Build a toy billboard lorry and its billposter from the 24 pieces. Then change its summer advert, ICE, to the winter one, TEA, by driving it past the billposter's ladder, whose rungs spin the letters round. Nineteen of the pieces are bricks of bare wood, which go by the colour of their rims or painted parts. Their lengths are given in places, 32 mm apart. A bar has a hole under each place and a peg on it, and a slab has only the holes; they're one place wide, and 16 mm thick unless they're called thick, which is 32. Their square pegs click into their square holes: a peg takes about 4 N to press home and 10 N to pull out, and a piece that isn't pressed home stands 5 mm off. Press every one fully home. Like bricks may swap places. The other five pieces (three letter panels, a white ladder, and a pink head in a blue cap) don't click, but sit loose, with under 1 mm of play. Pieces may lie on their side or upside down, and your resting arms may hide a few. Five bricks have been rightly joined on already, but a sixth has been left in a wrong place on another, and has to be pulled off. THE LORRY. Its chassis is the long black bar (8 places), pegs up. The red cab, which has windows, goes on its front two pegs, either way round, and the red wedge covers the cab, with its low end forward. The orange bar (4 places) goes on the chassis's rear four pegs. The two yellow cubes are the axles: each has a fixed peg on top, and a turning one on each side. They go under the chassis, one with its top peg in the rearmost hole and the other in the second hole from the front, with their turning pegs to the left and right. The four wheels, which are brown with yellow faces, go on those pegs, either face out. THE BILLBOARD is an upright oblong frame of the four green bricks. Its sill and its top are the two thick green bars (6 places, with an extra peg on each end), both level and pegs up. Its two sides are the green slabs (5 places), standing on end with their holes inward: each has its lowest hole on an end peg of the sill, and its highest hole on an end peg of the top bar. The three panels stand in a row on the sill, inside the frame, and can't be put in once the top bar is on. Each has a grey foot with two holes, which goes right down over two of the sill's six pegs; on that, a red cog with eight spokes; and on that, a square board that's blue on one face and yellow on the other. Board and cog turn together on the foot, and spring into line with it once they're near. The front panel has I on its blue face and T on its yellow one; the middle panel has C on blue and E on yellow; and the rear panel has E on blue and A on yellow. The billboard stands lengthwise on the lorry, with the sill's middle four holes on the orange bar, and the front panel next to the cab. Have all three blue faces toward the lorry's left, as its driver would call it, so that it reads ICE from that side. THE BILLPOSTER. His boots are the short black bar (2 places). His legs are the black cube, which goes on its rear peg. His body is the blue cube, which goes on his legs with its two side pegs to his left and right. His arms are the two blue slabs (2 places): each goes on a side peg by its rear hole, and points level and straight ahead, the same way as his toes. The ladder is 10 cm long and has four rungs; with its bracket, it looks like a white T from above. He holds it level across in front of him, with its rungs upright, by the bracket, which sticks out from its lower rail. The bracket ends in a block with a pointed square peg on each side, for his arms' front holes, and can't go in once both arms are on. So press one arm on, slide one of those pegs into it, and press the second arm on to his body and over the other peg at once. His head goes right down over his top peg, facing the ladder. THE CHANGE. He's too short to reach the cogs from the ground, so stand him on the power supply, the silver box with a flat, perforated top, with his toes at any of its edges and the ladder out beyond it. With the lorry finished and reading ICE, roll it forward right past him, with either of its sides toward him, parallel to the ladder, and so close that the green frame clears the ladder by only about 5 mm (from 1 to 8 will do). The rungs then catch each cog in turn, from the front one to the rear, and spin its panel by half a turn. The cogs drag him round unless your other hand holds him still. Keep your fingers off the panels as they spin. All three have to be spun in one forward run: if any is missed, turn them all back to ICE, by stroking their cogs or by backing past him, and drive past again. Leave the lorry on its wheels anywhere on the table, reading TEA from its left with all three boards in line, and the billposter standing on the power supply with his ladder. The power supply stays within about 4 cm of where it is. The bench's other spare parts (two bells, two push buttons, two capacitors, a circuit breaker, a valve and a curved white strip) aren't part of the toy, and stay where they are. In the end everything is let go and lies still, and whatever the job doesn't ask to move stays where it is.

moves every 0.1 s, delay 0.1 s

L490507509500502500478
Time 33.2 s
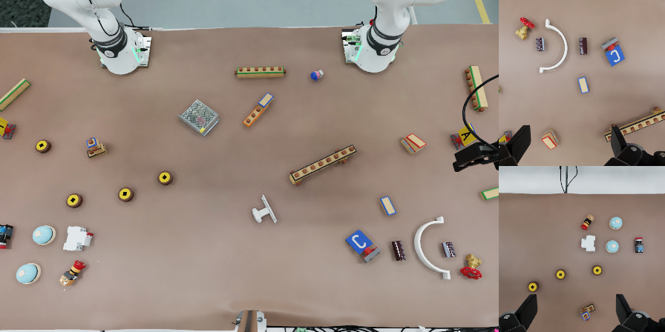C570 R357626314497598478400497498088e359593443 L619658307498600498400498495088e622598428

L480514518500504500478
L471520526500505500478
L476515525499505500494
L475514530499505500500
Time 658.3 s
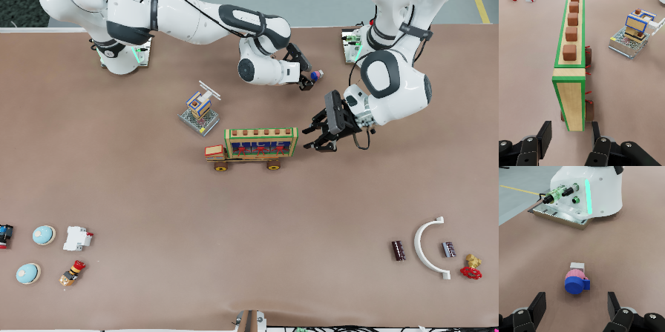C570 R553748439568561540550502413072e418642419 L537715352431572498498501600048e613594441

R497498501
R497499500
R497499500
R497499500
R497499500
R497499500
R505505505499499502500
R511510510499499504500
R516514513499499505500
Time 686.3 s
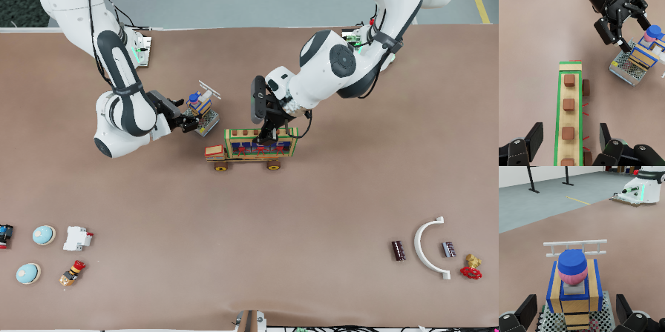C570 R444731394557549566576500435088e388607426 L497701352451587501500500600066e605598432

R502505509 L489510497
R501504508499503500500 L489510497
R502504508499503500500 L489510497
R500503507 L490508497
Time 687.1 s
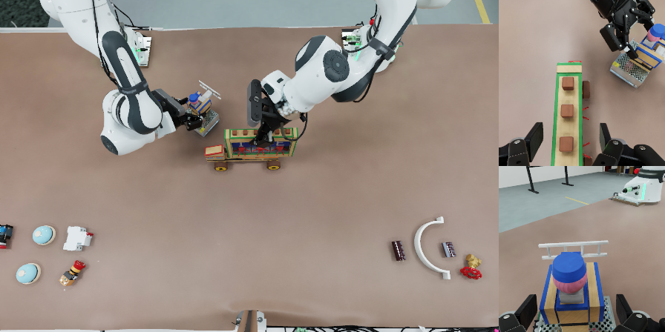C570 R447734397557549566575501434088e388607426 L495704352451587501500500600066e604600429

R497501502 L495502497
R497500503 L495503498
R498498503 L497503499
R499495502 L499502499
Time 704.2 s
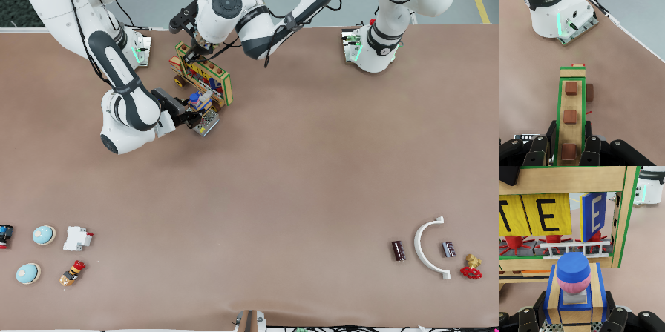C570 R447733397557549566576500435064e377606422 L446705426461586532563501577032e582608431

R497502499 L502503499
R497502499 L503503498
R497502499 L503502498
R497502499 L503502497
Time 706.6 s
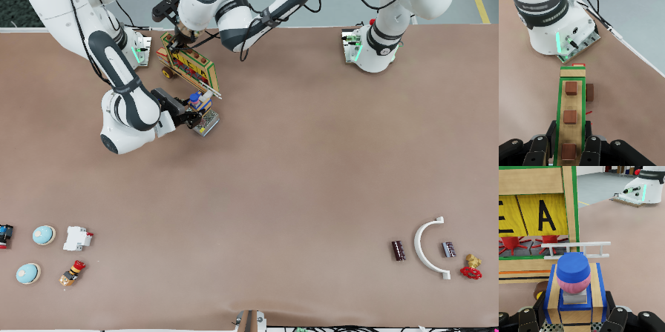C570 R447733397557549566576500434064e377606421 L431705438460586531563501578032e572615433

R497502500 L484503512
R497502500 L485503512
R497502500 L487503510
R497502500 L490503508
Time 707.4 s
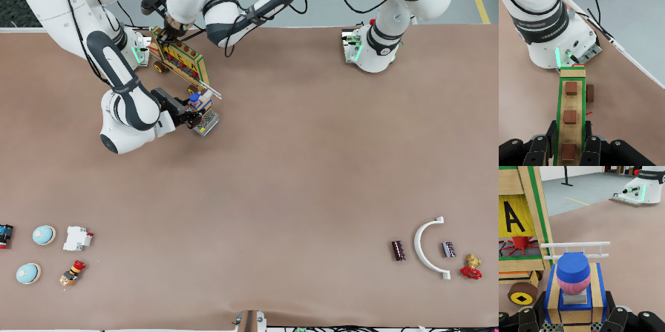C570 R447733397558549566575500434064e376606421 L423705445459586531563501578032e566620435

R497502500 L497503503499501497490
R497502500e492497501 L497503504
R497502500e492497501 L499503502
R497502500 L501503500
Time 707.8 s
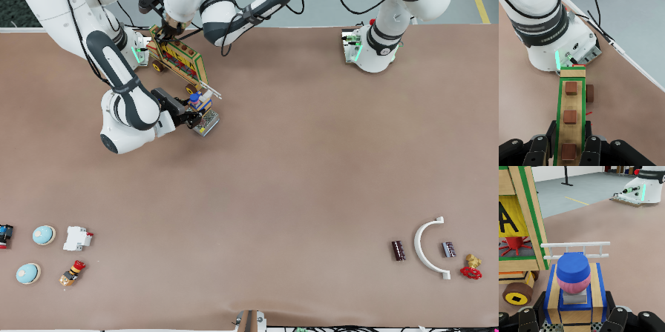C570 R447733397557549566575500434064e375606421 L421705446459586531563501578032e565621436

R497502500 L503504499499501497490
R497502500 L504504498
R497502500 L505503497499501497490
R497502500 L506503497499501497490
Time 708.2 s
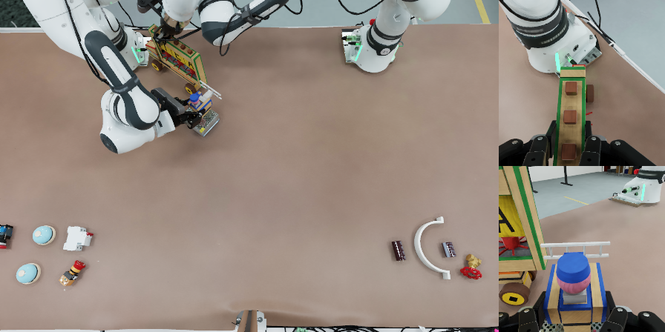C570 R447733397558549565575500434064e374606421 L421705447459586531563501578032e564621436

R497502500 L506503497499501497490
R497502500 L506503497499501497490
R497502500 L506503497499501497490
R497502500 L506503497499501497490
R497502500 L506503497499501497490
R497502500 L506503497499501497490
R497502500 L506503497499501497490
R497501500499501501516 L506503497499501497516
R497501500499501501516 L506503497499501497516
R497501500499501501516 L506503497499501497516
R497501501499501501514 L505502498499501498510
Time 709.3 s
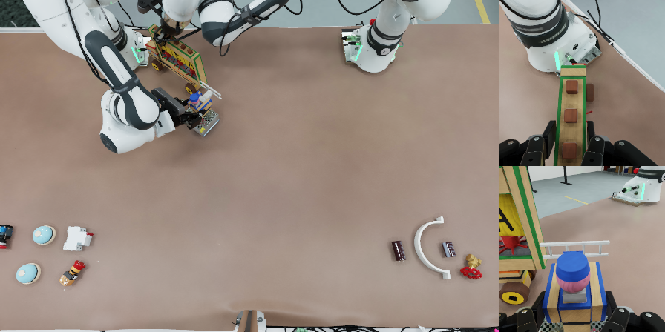C570 R446735396558551564574499433080e374606421 L422708446461587531563500578048e564622436

R490488496 L503481500
R483479487 L502463502
R478473479 L503453501
R478468476 L506452501
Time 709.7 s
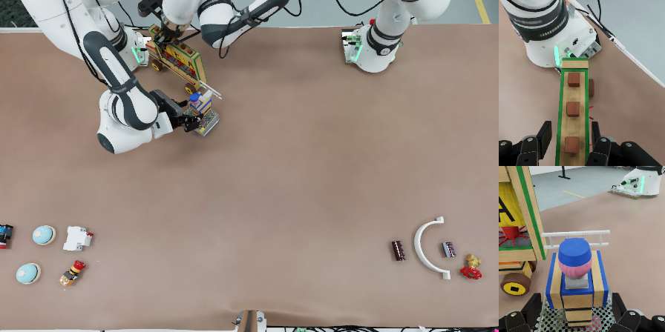C570 R444735394557552563574500433081e373606421 L421706445462587531563500578048e563622436

R481468478502500498500 L507456501
R488474486502499498500 L507468502
R492477490502499498500 L507473503
R493479493502498499500 L507477503
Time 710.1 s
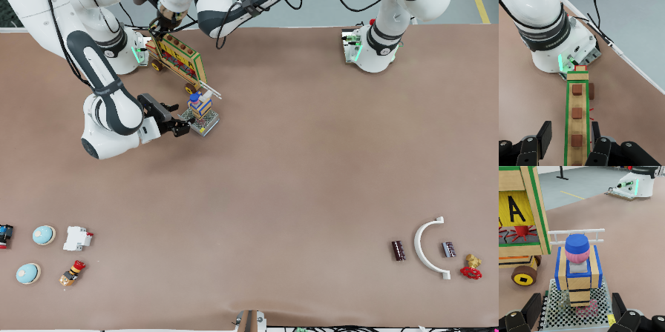C570 R438730387559552562573499432081e370605421 L422696444462587530564501577048e565619437

R493479493503498499500e492498501 L506478503
R493479493503498499500e491498501 L506477503
R494479493503499498500 L507477503
R494480494502499498500 L507477503
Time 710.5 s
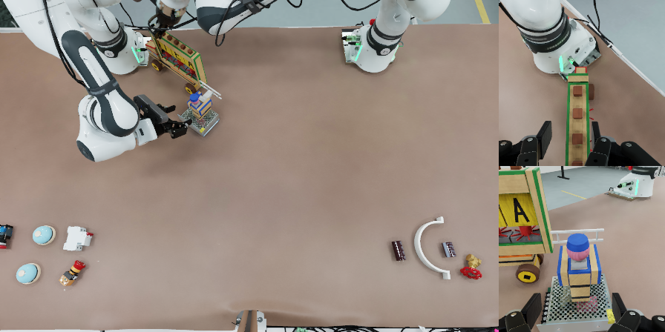C570 R435728385558552563574499432081e368605420 L422694444462587530564501577048e566618438

R495481495502499498500 L507477503
R496482496502498499500 L507478503
R498482498502498499500 L507481504
R500483500502498499500 L506484504
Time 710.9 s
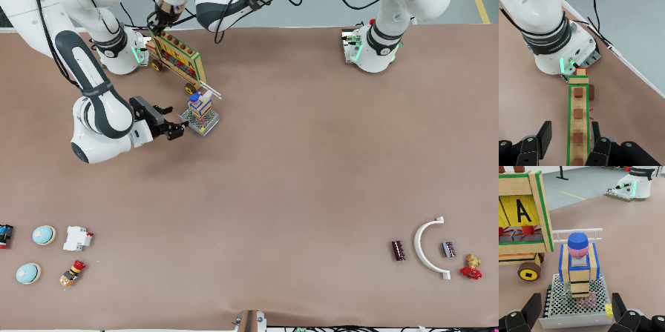C570 R434727383558552562573499432081e367605420 L422691444462588530564502577048e566618438

R500484501503498498500 L506486504
R500485502503498498500 L506486504
R500486502502498498500 L506486504
R500486501502498499500 L506487504
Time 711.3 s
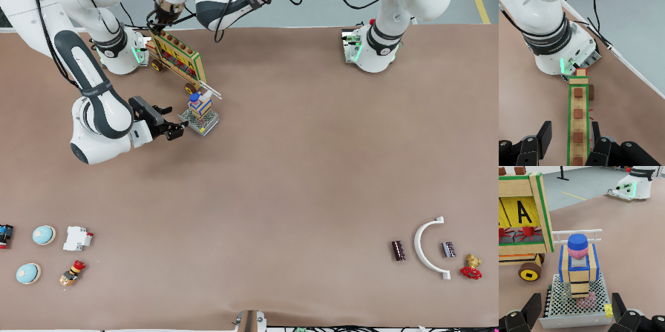C570 R434726383558551563574499432081e367605420 L422690444462587530564501577048e567617438

R500488500 L505491503
R500491500 L505496502
R499495500 L504502501
L503504501
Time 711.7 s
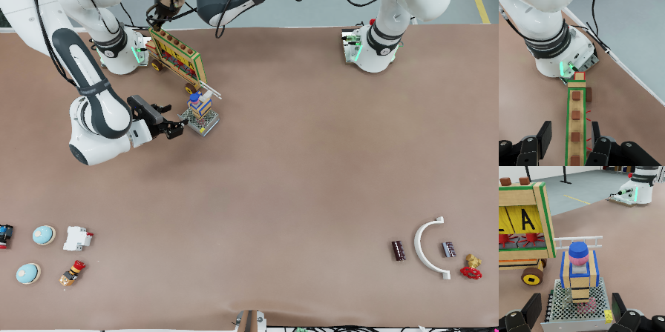C570 R434723383558550564575500434081e367605421 L423687444462587531563501578048e568616439

L501504501
R499502501
L498499501
L497498500
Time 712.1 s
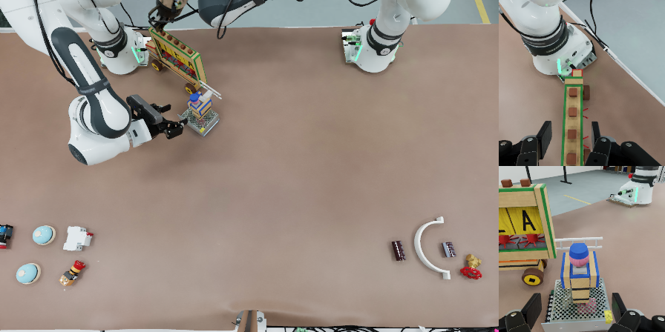C570 R434723383558550564575500434081e367604421 L424688445463587531563500577048e568615439

L497499499
R500502501 L498499499
R500501502 L498500499
R500501502
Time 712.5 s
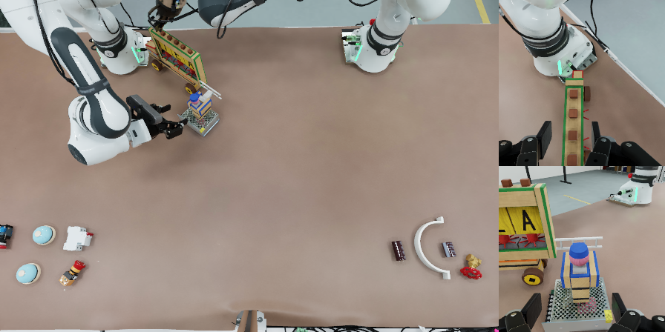C570 R434723383558550564575500433081e367604421 L424687445462587531563500578048e568615439

R501501502
R501501501
hold
hold
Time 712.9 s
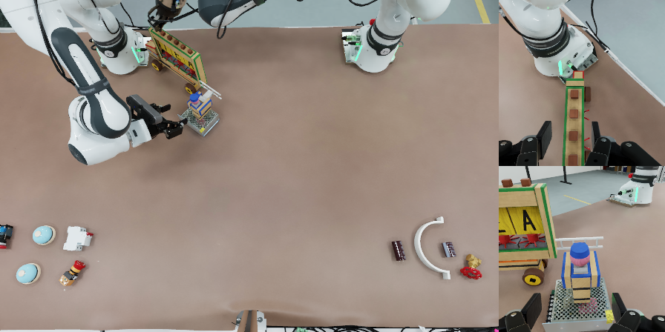C570 R434723383558550565575500433081e367604421 L424687445462587531563500578048e568615439

hold
hold
hold
hold
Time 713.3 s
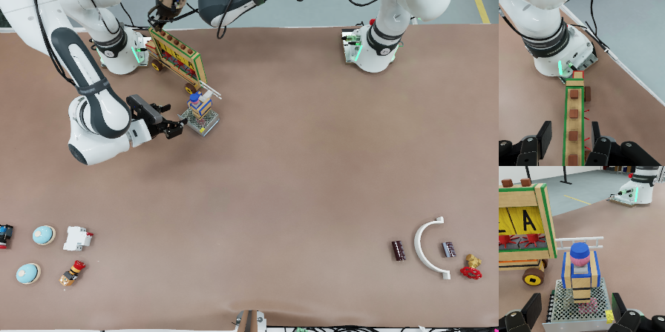C570 R434723383558550565575500433081e367604421 L424687445462587531563501577048e568615439

hold
hold
hold
hold
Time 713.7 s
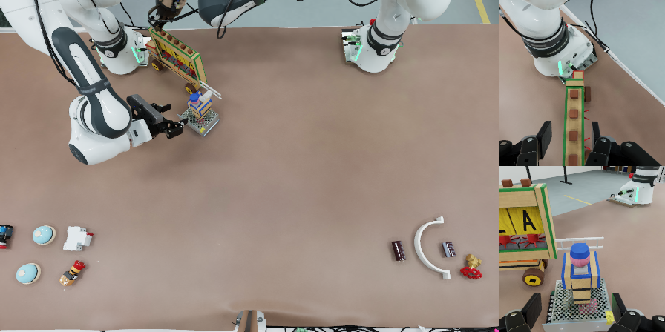C570 R434723384557550565575500434081e367604421 L424687445462587531563501577048e568615439

hold
hold
hold
hold
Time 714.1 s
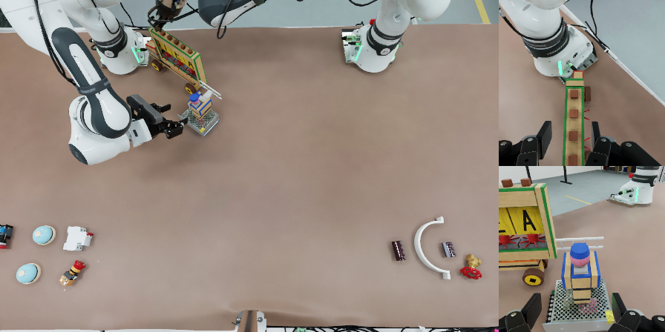C570 R434723384557550565575500434081e367604421 L424687445462587531563501577048e568615439

done
